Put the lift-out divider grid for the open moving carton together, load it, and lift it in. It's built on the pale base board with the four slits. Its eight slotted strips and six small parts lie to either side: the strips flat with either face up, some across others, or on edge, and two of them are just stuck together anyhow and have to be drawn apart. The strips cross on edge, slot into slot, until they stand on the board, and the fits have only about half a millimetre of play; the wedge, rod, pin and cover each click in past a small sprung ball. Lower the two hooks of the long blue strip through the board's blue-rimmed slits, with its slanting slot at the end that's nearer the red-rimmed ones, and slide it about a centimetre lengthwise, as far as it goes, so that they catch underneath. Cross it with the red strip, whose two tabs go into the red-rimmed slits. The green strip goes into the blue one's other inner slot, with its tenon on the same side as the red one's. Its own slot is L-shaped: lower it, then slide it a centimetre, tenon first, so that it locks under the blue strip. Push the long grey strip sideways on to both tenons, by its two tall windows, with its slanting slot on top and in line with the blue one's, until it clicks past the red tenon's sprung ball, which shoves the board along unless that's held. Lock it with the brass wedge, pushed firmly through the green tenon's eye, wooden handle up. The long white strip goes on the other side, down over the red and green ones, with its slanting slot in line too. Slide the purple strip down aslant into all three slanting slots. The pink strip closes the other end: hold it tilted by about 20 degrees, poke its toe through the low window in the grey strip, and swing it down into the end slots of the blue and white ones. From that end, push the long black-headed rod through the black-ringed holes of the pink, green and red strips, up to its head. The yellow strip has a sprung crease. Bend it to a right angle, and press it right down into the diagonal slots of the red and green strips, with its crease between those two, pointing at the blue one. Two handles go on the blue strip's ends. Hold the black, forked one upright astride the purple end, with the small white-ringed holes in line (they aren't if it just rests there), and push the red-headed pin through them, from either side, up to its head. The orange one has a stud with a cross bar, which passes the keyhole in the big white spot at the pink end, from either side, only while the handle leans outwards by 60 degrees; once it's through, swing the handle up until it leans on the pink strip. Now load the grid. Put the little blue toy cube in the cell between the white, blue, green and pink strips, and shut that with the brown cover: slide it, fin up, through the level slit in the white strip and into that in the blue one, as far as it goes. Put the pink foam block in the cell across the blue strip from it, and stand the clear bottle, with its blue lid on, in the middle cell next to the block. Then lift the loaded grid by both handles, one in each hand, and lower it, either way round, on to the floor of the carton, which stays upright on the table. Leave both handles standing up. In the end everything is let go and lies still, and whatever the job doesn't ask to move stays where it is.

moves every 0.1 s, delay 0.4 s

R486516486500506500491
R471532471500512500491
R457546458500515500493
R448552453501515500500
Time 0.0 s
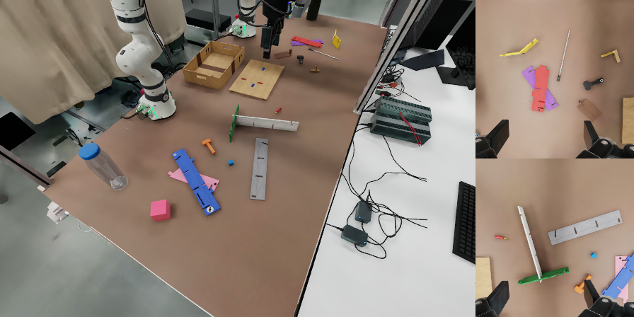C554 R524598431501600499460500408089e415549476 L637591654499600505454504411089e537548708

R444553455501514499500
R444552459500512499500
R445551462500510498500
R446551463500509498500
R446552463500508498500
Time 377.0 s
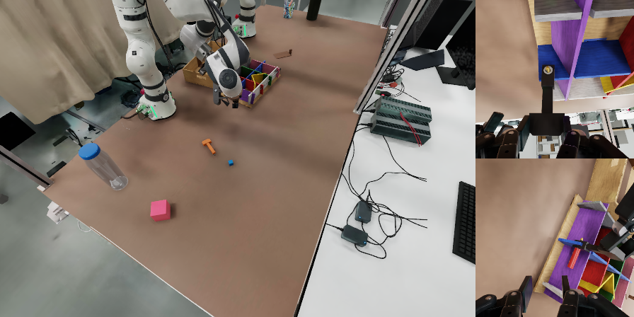C554 R492685482506577564492437577040e414548481 L487680513572556460554489584043e484608646

R480490465491473483500 L499469493498500501509
R479491465491472484500 L499460495
R478492465491472484500 L499456497
R477494466491472485500 L499466500
R477495467492471485500 L499476501
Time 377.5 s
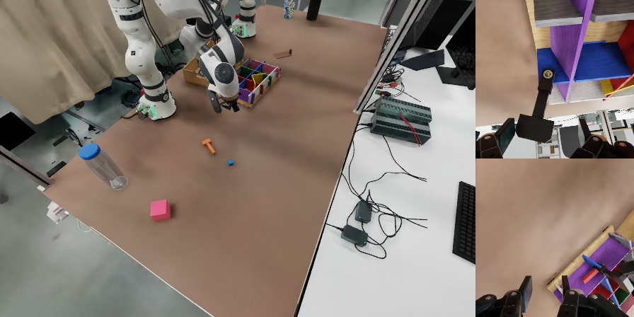C554 R487682466504584553454454576040e408546479 L487680513573557462553488584078e484610646

R476496468492471486500 L500486502
R475497469492470487500 L500492502
R475499471492470488500 L501494502
R475500472493470488500 L501493502
R476501474493469489500 L501493502
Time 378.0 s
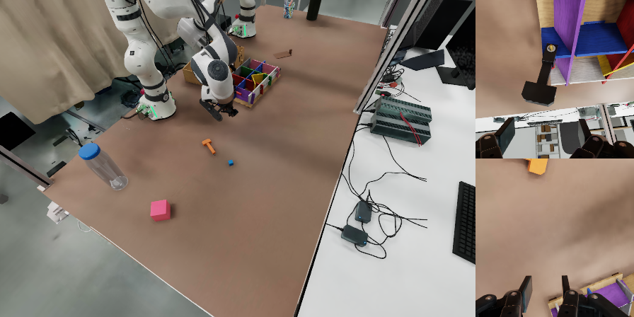C554 R480681449501591542424473559040e403545477 L487670511572557461553489584078e484608646

R476503476493469490500 L501494502
R477504478493468491500 L501496502
R478505480493468491500 L501499502
R479507482493468492500
R480508484493468492500 L500502500
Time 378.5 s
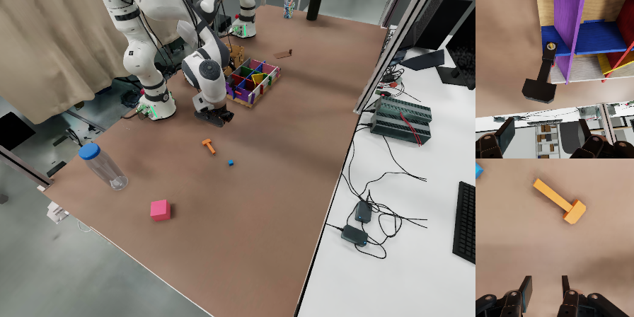C554 R472681434498595531405489528040e400545475 L487669512572557461553490584078e484607646

R482509488494468493500 L500502499
R483510490494467494500 L499502498
R484512493494467495500 L499501497
R486513495494467496500 L499500497
R486525501495473497500 L499500497
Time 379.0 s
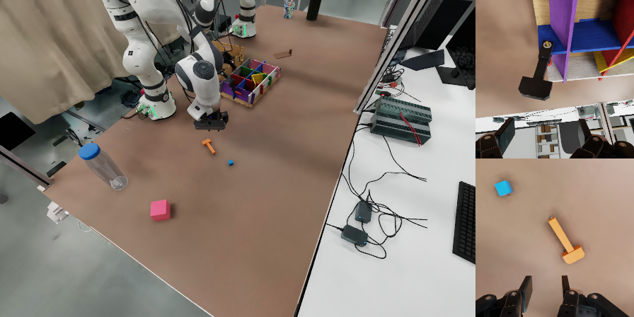C554 R466683424496598520400497494040e398545474 L487668513572557462553488584078e484605647

R486536505497479498500 L499500497
R488532506499487499500 L500500498
R491524506500493500500
R496513505501496500500
R500507505
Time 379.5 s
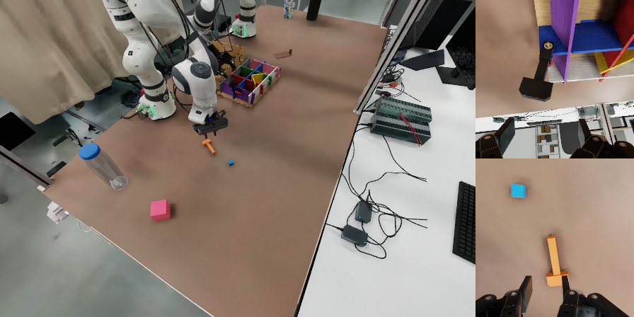C554 R461689419495600509410500455040e399545474 L487669512572558461554489584078e484605647

R502504506
R502503506
R501503506
R500503504
R499502503
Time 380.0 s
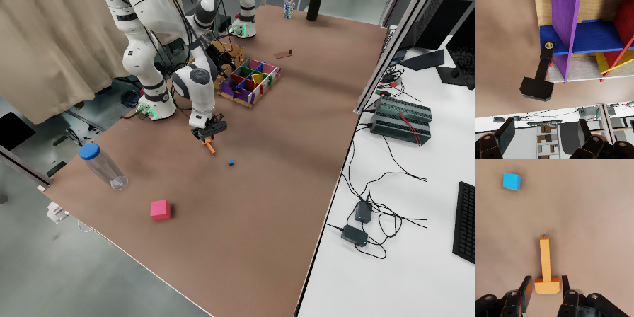C554 R458695419494600507413498450040e403546474 L487669512572558461554490584078e484605647

R499501501
hold
hold
hold
hold
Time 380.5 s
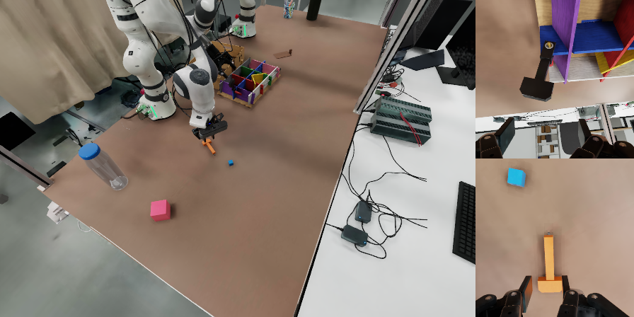C554 R459695420494599508414500449040e404546474 L487669512572558461554490584078e484605647

hold
R500516502
R499533503
R497542503
R495545501499499503500
R495538499499499504500
R496530497499499503500
R499521495
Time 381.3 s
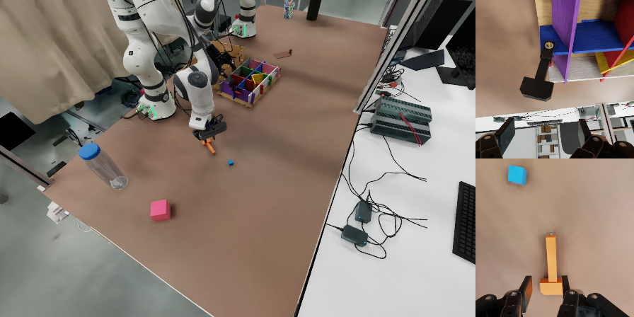C554 R459700422498599510413503450040e409547474 L487669512572557461554490584078e484605647

R502514494
R503508495
R504504496
R504502497
R504501497
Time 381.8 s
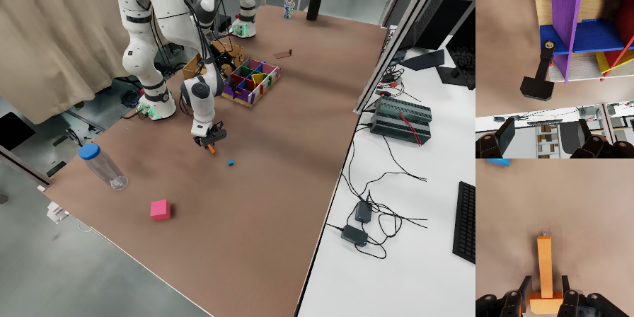C554 R457711423494600508414499450040e421552475 L487669512572557461554490584078e484605647

R503501497
R503501497
R502501498
R502501499
hold
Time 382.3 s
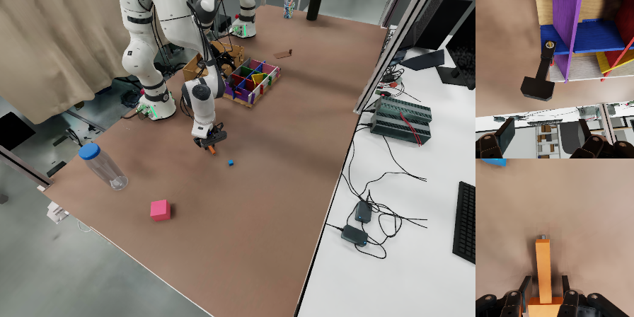C554 R457712422494600508414499449040e423553474 L487669512572557461554490584078e484605647

hold
hold
hold
hold
hold
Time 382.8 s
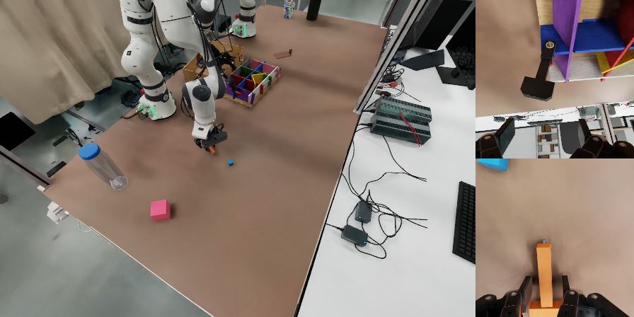C554 R458713421495600508414499449040e424553474 L487669512572557461554490584078e484605647

R499499501501501500460 L506498514498497505488
R499499501501501500460 L507497515497497506488
R500499501501500500462 L513495530495494511490
R500488500500500500472 L519488540492490517500
R500477500500500500481 L524484550491487523500
R510464504503505498486 L527479557491484526500
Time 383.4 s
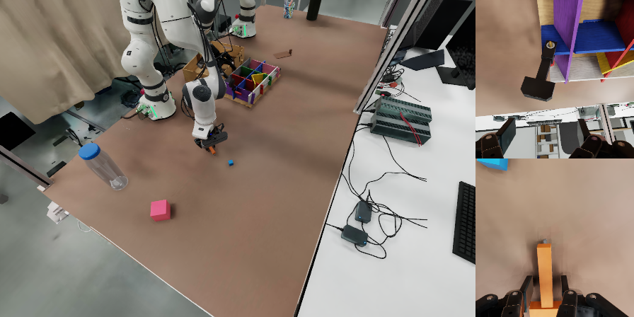C554 R458713422495599508414500450033e424553474 L487669512572558461553492584071e485604647

R522454511507511496486 L529476562491483528500
R539448527511517494486 L530474564492481528500
R550445540514520493490 L530473565492480528500
R555449553515521494490 L529472563493480528500
R558453561515520495490 L529472561493479528500
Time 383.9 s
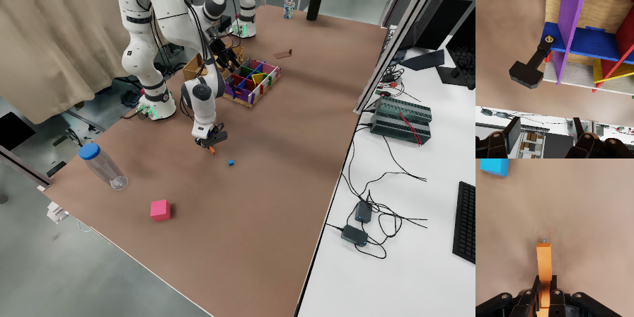C554 R459709421494599510413500451014e420552474 L494665518564566461541514590066e492586652

R558459567514519496490 L528471557494478527500
R556463570513518498490 L528470553494477527500
R553466572513517499490 L526471548495476526500
R550467573513516500490 L525471544496476526500
R547468574513516500490 L523473539497475526500
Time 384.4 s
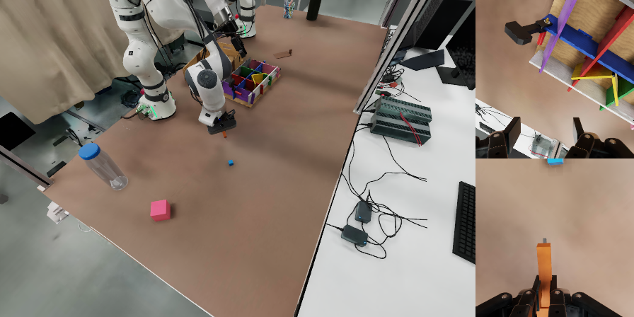C554 R478691436507596528405514474014e409547476 L506653532549580465511534593066e504565665

R545469575513516500490 L522474534497475525500
R541469577513515501490 L520476527498474524500
R539470578514515501490 L519478523500473524500
R536470579514515502490 L517482518502473524500
R534470579515515502490 L516484513503473524500
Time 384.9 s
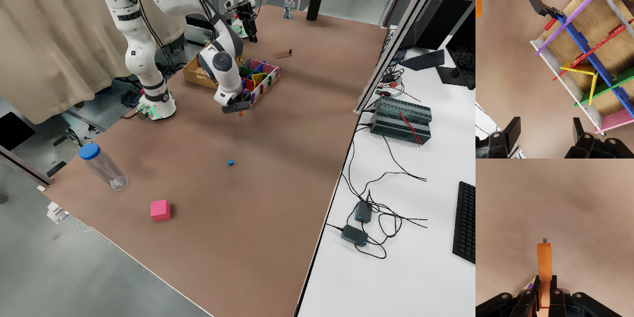C554 R501678465517589542402520497014e406545480 L518640544529591472469537587066e512555678

R532471579516516503490 L514487504505472523500
R531472578516517504490 L513490498506472523500
R531473577518518504490 L510496487507472522500
R531474576520519505490 L508503479508472522500
R528479567521519506490 L503520470507479517500
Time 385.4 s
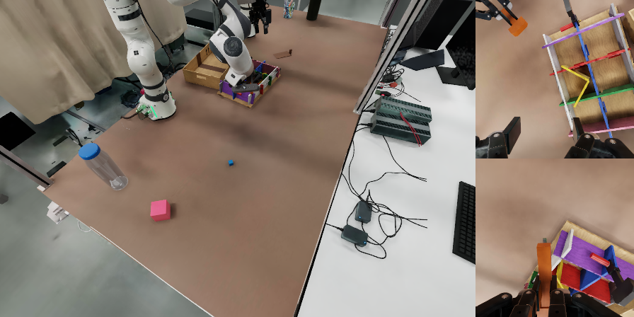C554 R514668493524580554403519515014e405545484 L527633547512596476437526573066e516553682

R524484558522519508490 L500534464505486512500
R516494535515514507490 L496530472504492508500
R509501516508509506490 L493519483503495506500
R504504504503505505490 L492505493502496504500
R501504500501504504490 L491495499501497504500
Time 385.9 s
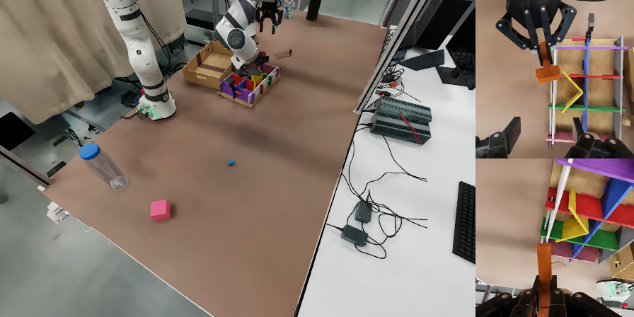C554 R526656524534564569408509537014e406545488 L533633542497598483415506552066e521558674

R500504500501503504490 L491492503502497503500
R499504500500503504490 L491494504502497503500
R499504500500502503490 L493496504502498503500
R499504500 L496499503
R500503500 L499501503
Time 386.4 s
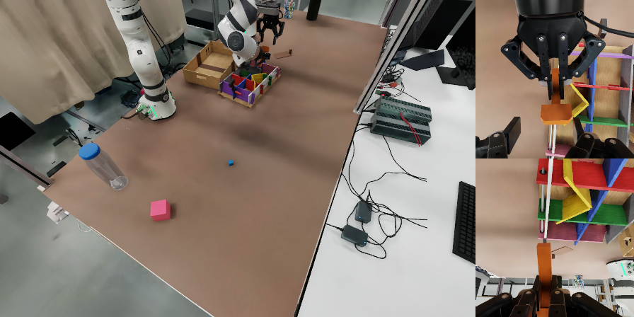C554 R529654530538558572411503545014e408546490 L533640536494598484413503549066e522565666

R500502499 L501502502
L502501501
L502501501
L502501501
hold
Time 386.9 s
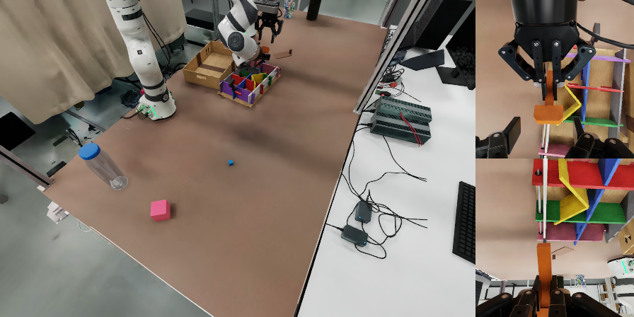C554 R529655531538558572412500547014e409546490 L531639536492599485412500547066e522565666

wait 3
L499512499
L498523498
L498529496499501499500
L498529493
L498524492497501499500
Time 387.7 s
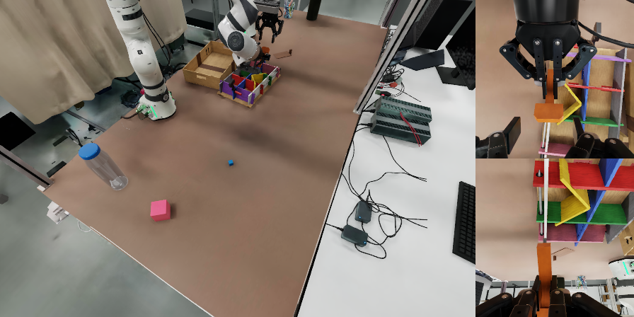C554 R529655530538559571412500547014e409546490 L532639537492599486412499547066e522565666

L499519493497501499500
L500513493497501499500
L500509494497501499500
L500505494497501499500
L500502494497501499500
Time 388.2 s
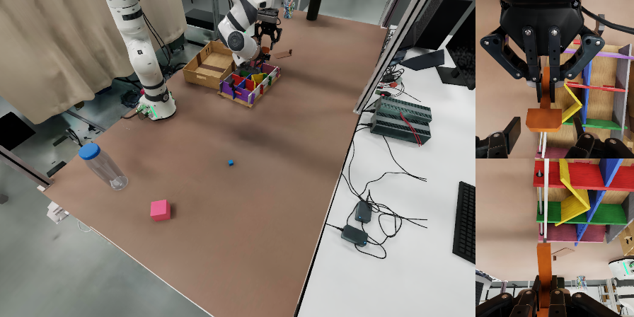C554 R529655530538559571412500547014e409546490 L531648537491599487412498547066e522566664

L500501495498501499500
L500500495498501499500
L500500495498501499500
L500500495
L500501497
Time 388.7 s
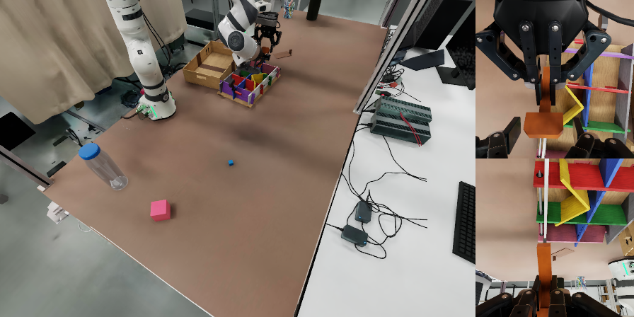C554 R529655530538559571412500547014e409546490 L531651536491599487412499547066e523567664

L501501498
hold
hold
hold
hold
L501500500500500499460
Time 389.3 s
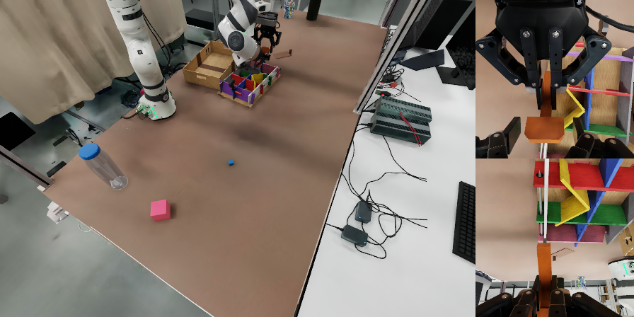C554 R529655530538559571412500547014e409546490 L530651535492599485412500547066e522567663

L501500500500500499460
L500500500500500499460
L500500500500500500460
L499500501500500500460
L499500501500500500460
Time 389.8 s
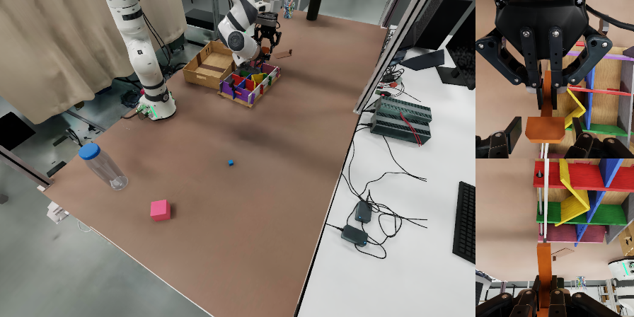C554 R529655530538559571412500547014e409546490 L531651535492599485412500548059e522567663

L499500501500500500460
hold
hold
hold
hold
